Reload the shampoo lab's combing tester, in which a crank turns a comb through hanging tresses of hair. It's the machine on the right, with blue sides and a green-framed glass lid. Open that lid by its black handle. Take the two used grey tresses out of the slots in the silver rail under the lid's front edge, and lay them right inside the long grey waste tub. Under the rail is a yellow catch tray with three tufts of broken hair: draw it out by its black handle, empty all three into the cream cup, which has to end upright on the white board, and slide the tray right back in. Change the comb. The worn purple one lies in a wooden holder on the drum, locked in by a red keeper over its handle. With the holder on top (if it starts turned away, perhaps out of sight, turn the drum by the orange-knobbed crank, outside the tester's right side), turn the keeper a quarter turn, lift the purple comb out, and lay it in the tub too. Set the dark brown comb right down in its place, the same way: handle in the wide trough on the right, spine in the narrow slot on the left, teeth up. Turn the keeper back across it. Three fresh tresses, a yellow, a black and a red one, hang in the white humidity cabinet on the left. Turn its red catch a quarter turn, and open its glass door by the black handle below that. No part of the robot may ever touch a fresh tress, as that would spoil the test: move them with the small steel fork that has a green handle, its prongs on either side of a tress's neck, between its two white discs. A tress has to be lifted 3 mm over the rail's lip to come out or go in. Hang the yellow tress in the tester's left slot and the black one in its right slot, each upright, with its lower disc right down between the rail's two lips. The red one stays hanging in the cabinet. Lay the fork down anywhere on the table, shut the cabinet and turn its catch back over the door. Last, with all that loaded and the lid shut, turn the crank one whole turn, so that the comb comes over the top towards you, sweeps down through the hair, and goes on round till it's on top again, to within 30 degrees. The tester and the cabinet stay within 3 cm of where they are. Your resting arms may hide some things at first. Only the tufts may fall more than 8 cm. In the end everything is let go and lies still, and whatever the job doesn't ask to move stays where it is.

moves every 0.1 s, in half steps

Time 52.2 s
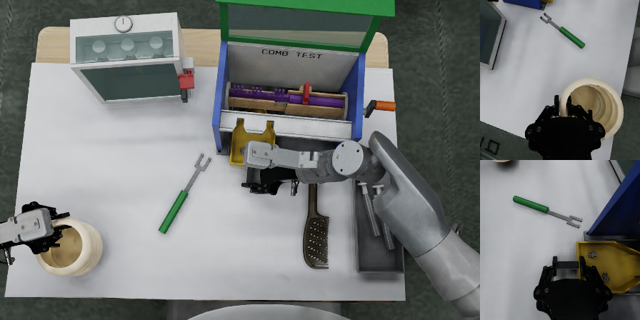C578 R506748297429571507508499600041e603701231 L424730272556578528527515405013e391656177

L560500500
L562500500
L558500500
L534502500
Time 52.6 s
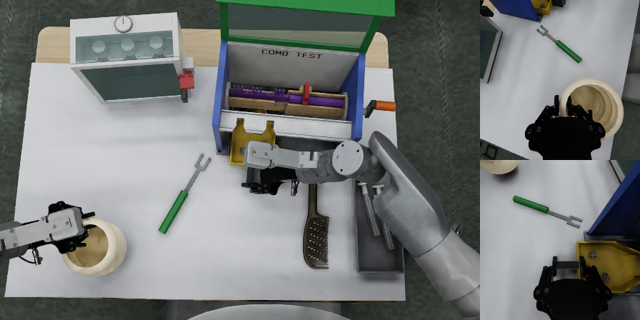C578 R506748297429571507508499600041e603701231 L437730272556578528527514405013e391656178

L526508500e500512504
L526512502e500512506
L528508504
L522508501
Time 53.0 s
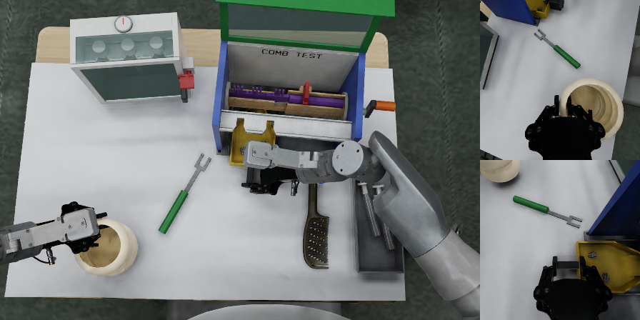C578 R506748297429571507508499600041e603701231 L442732272556578527527514405013e391657179

L516506501
L510504501
L504506502
L502510502
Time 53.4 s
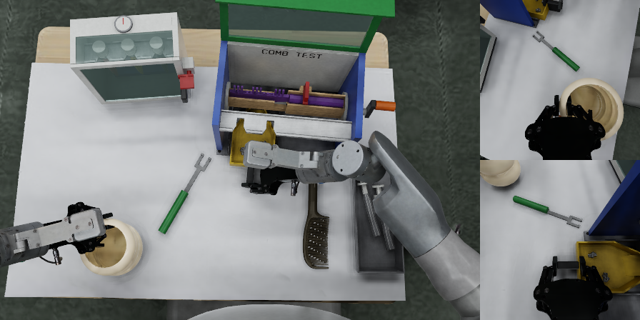C578 R506748297429571507508499600041e603701231 L443733272556578527526514405013e391657180

L500514502
L500514500
L498510500
L498504502
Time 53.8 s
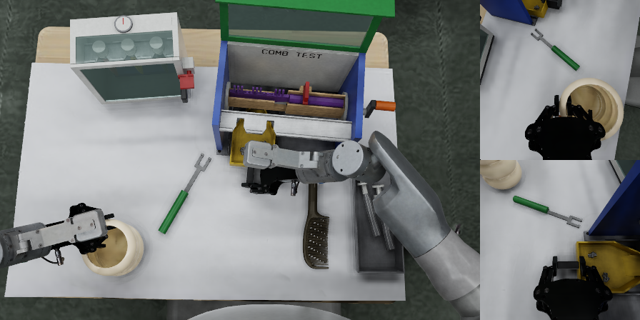C578 R506748297429571507508499600041e603701231 L443735272556578527526514405013e390657181

hold
L500500502500500500528
L500502502500500500528
L500502502500500500519
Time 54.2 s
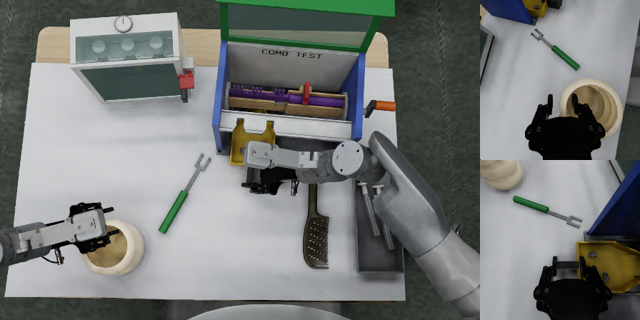C578 R506748297429571507508499600041e603701231 L443735272556578527526514405037e390657181

hold
hold
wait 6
R497490480 L498470500
R495480460 L496440502
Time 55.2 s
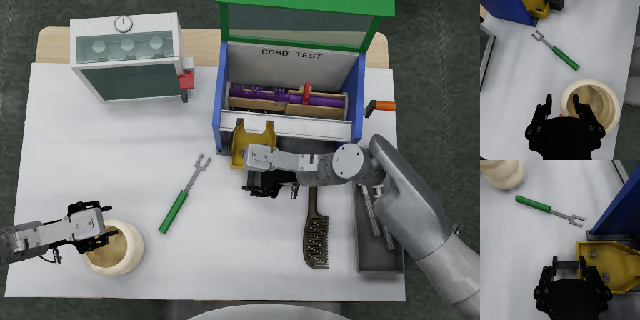C578 R507748294430571506509500600041e604701230 L443731272556578527526514404039e391657180

R494482470 L498454504
R492476465 L473474510502488500500
R491470449 L451476517498480500500
R489472447 L449476519500482500500
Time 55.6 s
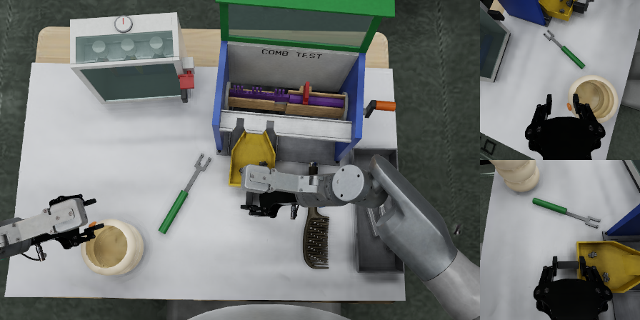C578 R506745284430572506509500600041e607701224 L437725275554578531534514407039e392658177

R487470447506494502490 L445482520502480500500
R484466443506490500490 L436488522500476500500
R482468445504490500490 L438490522500478500500
R478472463506482498490 L438488524500478500500
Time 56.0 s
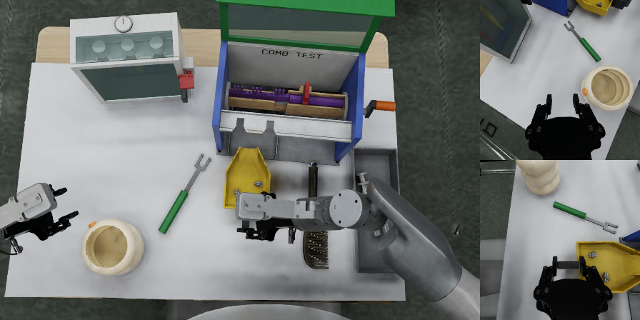C578 R504741274431572504504499600041e610701220 L426723279549578539546514412039e394660175

R475476476508476497490 L434486524500476500500
R474472492508478499490 L438488522500478500500
R470470494508472499490 L467494512500490500500
R468470494510466497490 L490498503
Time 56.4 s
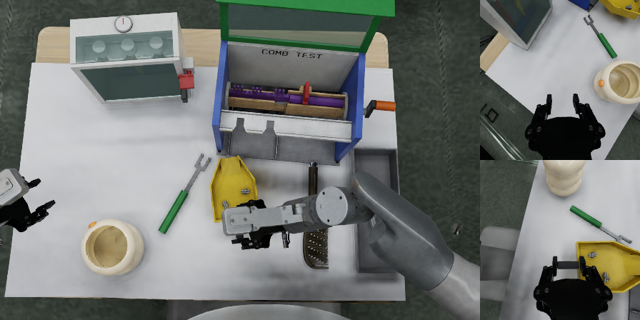C578 R500739268435575491483497598041e608699230 L416721283544578545557514419039e394661175

R464464496510464497490
R462462496508464497490
R462460496506464496490e470460590
R460458493504464496490e468450592 Le496488500
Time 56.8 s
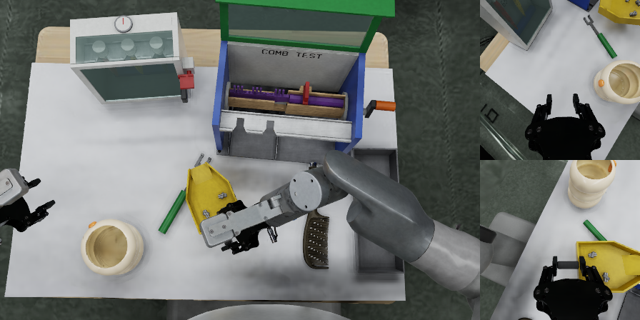C578 R494733265442578476458497591041e601694245 L416720283544578545557514419039e394660175

R462456494504464496490 Le496486500
R459452489502462498490
R457446483496464498490e441448574
R453442479494466498490e441430580
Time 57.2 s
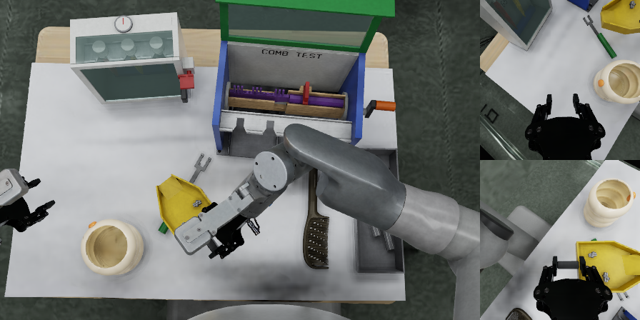C578 R487725260453578458437503577041e591685260 L416721283544578545557514419039e393659175

R455442479494468498490
R456444473490472499490
R464454476492480499490
R466464468492490499490
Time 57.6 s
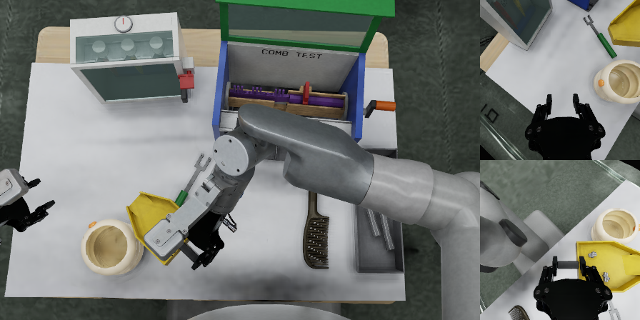C578 R480717255462575446426510566041e581674269 L415721283544578545557514419039e393659175

R461466453488496501490
R458466445486496501490e463476514
R458480439490504501490e477482511
R464500443498512500490
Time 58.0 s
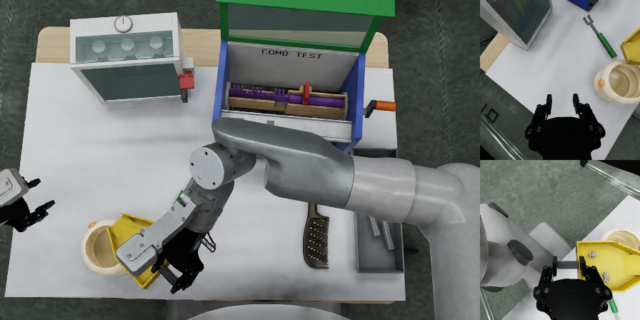C578 R471713244461570440429518568041e575672271 L415721283544578545557514419039e393659175

R470502436498510502490
R479498453
R482500463500504504490e498498502
R482506467502508502490e502500500
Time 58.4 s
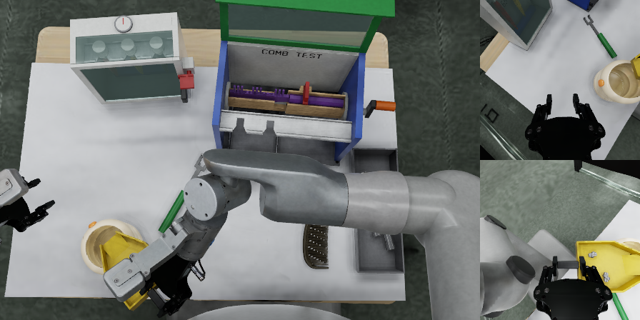C578 R467714236457569442433519572041e575675269 L415721283544578545557514419039e393659175

R490508471504506500490
R488504473502506502490
R490502475502504504490
R491500479502502504490
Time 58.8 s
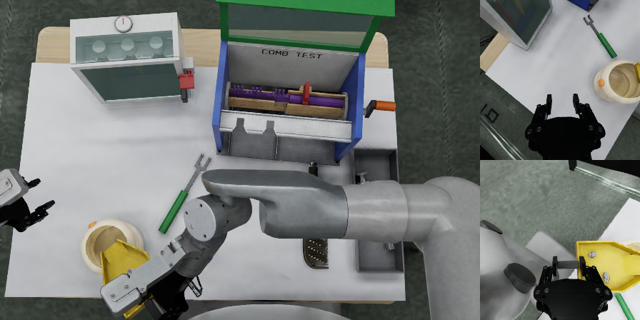C578 R466717231454570445437518576041e575678268 L415721283544578545557514419039e393659175

R493498484
R493498486502502502490
R491498485
R491498483502502504490
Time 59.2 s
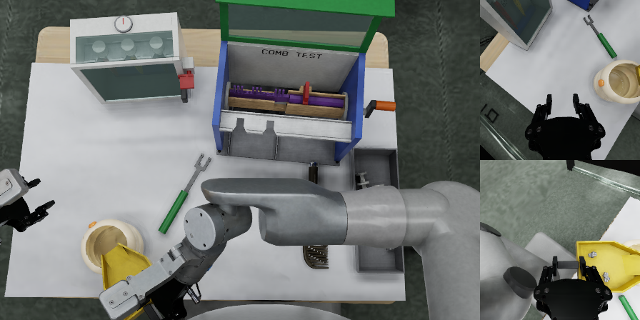C578 R465718229453570446439518577041e575680267 L415721283544578545557514419039e393659175

R491496485
R495494488e498496504
R496494496
R496492498
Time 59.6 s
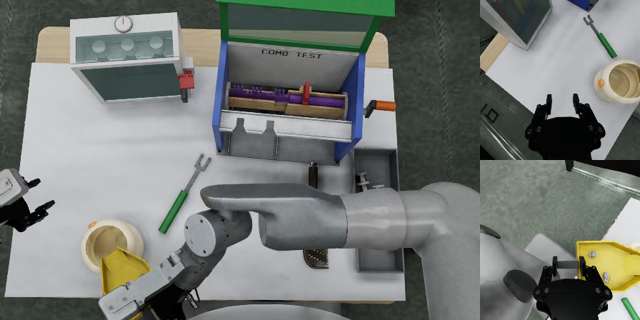C578 R465718228452570447440518578041e575680267 L415721283544578545557514419039e393659175

R496492500
R496492498
R496492498
R496492498
R496492498
R496492498
R496494498
R498496500
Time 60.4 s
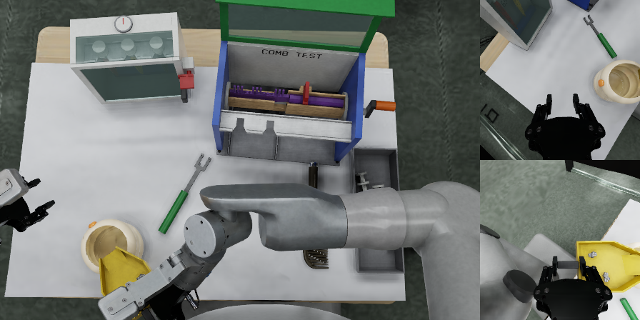C578 R464718228452570447439517578041e574680267 L415721283544578545557514419039e393659175

R498496500
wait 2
R486488499492510493490
R470478498483520487490
R462474500479522489490
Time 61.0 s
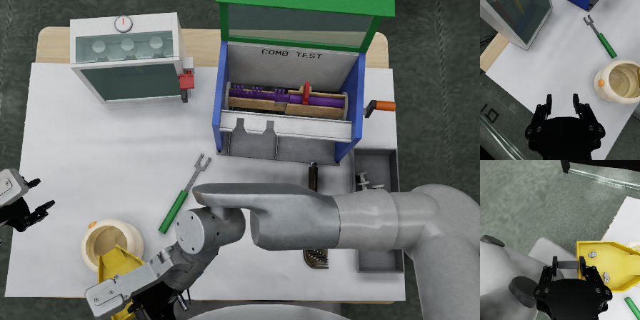C578 R461715228451569446448527581041e571682265 L415721283544578545557514419039e393659175

R464474500479522491490
R466474502478522493490
R464474502476522494490e477518484
R466476504476524494490e479516485
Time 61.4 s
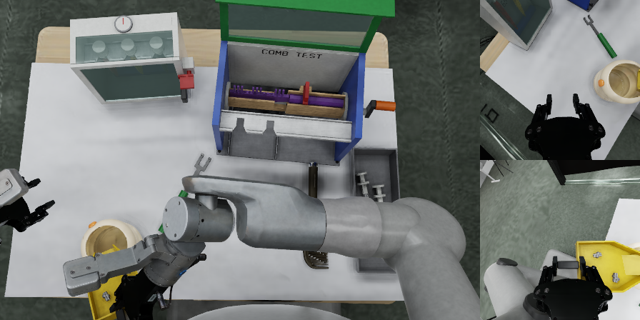C578 R454710229446563444464543583041e565687262 L415721283544578545557514419039e393659175

R467480508478524493490
R469478508476524494490
R471480514478524495490e496498502
R475482518478524497490e498506494
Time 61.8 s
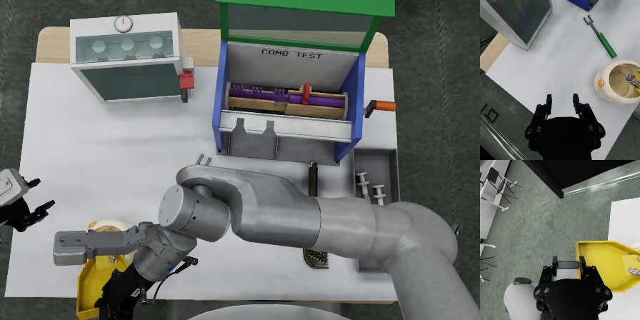C578 R447705231438556444481558579041e563688260 L415721283544578545557514419039e393659175

R474482522480522499490
R475482520478524499490
R475480518476524500490
R479480519476522500490e505514488
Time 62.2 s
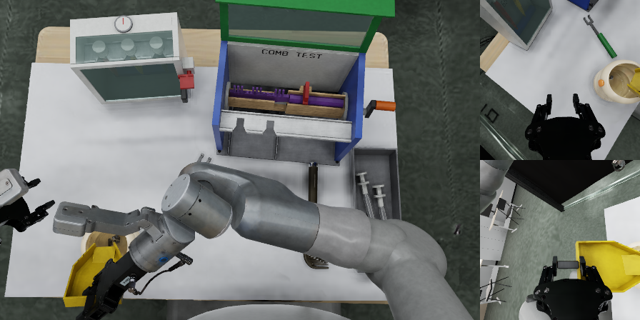C578 R442701235429547447494570571041e562693255 L415721283544578545557514419039e393659175

R478480523474524500490e512502501
R488490531478522501490
R494490532476520502490
R494488534472520502490e524498504
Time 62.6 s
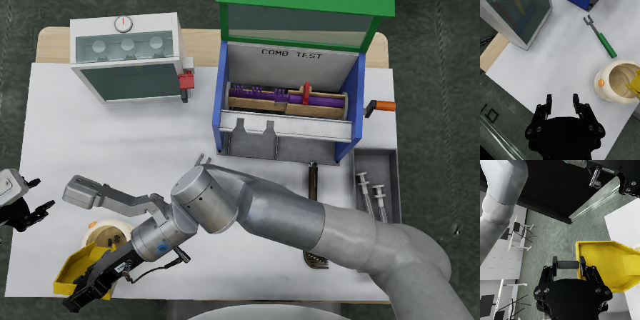C578 R439697240421536451503582557041e565695254 L415721283544578545557514419039e393659175

R494488536472520504490e527492512
R497494540476518502490
R500492536474516502490
R502494536474514504490e522498503
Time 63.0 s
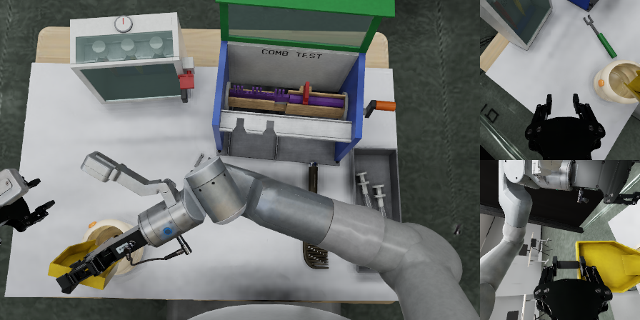C578 R438693247414524455506592538041e568695255 L415721283544578545557514419039e393659175

R506498532478510505490e523492510
R508504529484506503490
R503502514490504501490
R503500512492504501490
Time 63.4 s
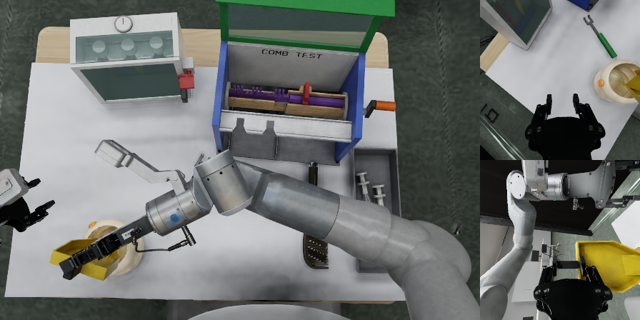C578 R439693252412518457505596528041e571694256 L415721283544578545557514419039e393659175

R503498514490504503490e513490509
R503498516490506503490e513488511
R503504514492504499490
R503500510490502501490
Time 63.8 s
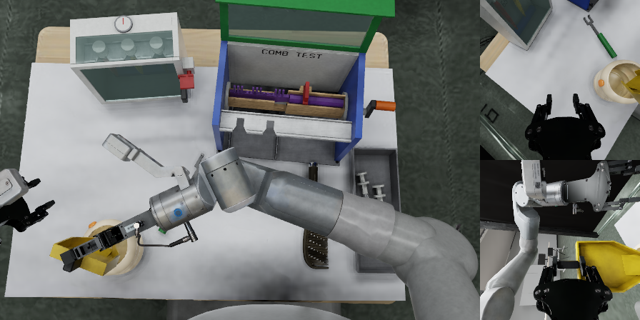C578 R439693254410514458504597522041e573693257 L415721283544578545557514419039e393659175

R503500512492504501490
R503500510494504502490
R502500506
hold
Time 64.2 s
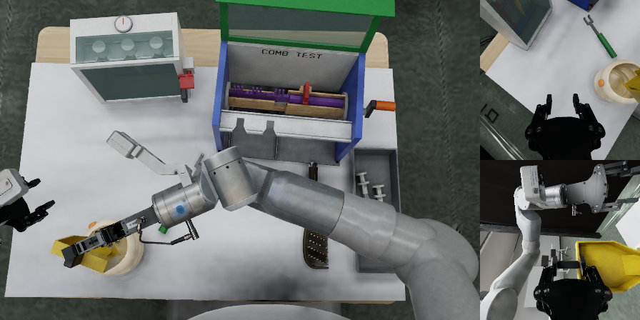C578 R439692256409511459504598518041e573693256 L415721283544578545557514419039e393659175

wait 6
R500502476512492497490
R497504452526484494490
R496502436532480494490
R496500436532482494490
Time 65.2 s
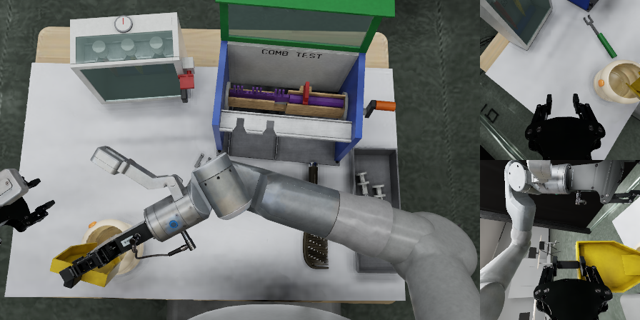C578 R439693249413520454505595532041e572691258 L415721283544578545557514419039e393659175

R500502440532482494490
R502502444532482494490e490464531
R528510474535488492490e516460533
R554514502537492492490
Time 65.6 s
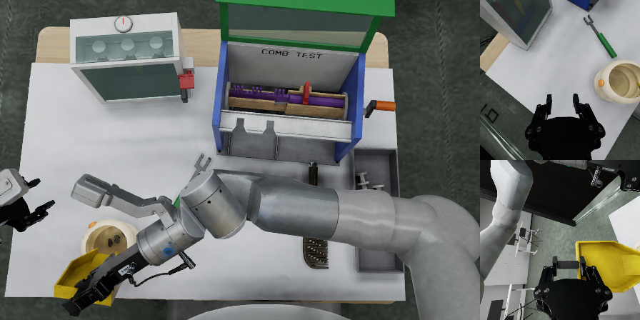C578 R443695239420537453505583556041e573685263 L415721283544578545557514419039e393659175

R564522526531498492490
R562526530526500494490
R562526534526500494490
R560528532524500494490e556472506
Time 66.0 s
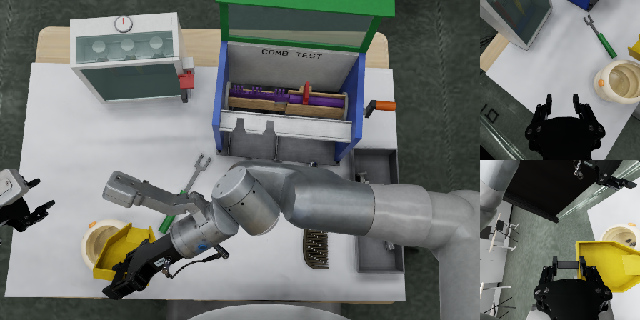C578 R454699245422548460508571570041e583682265 L415721283544578545557514419039e393659175

R558532532524500494490
R560536530524500494490
R558538528522500495490
R556542528522500495490
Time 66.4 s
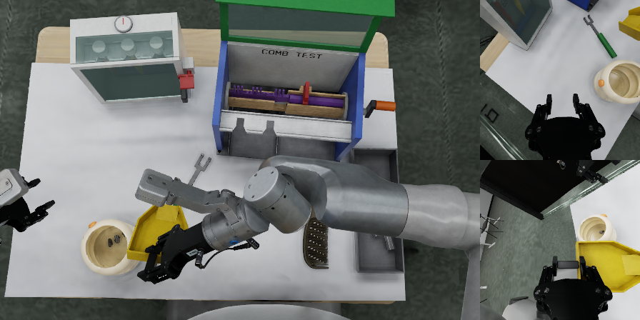C578 R465706251423556469510558581041e594678264 L415721283544578545557514419039e393659175

R554542526522500493490
R552544525522498493490e547476491
R552544525522498495490e545478489
R552546527524500496490
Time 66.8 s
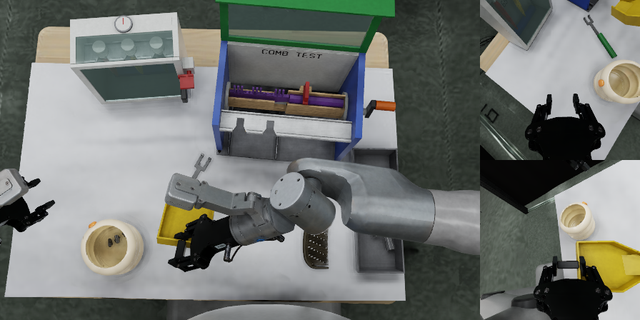C578 R477716258426564480511541591041e605674261 L415721283544578545557514419039e393659175

R552548525522500495490
R551548523520498495490
R550548525522498495490
R550546525522498495490
